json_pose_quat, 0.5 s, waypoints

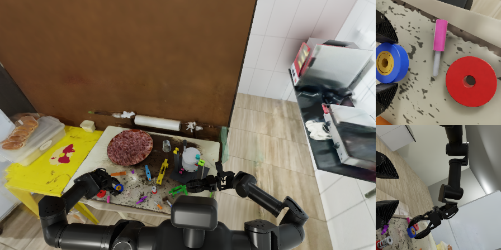R 309 21 232, -21 98 -1, 88 18 -45, 32. L 366 490 35, 12 -31 -94, 92 40 -1, 60. Camera -121 26 1207, 68 1 -73, 4 -100 2
{"right": {"position": [0.309, 0.021, 0.232], "rotation": [0.634, -0.562, -0.436, -0.304], "gripper": 0.032}, "left": {"position": [0.366, 0.490, 0.035], "rotation": [0.139, 0.540, 0.825, -0.097], "gripper": 0.060}}

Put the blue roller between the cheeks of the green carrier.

{"left": {"position": [0.368, 0.489, 0.061], "rotation": [0.143, 0.540, 0.824, -0.096], "gripper": 0.019}}
